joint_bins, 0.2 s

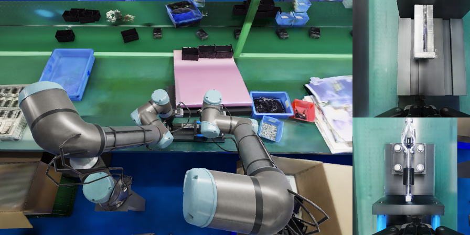R joints 82 -103 140 -126 -90 -98, 332 -190 91, -1 1 -100, -100 0 1, 0. L joints 38 -81 130 -145 -95 -142, 366 -5 49, -1 -13 -99, -100 1 1, 0. Camera -122 -46 1039, 49 1 -87, 1 -100 0

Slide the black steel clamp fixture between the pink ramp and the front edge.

129 129 128 127 128 129 0 129 128 129 127 128 129 1
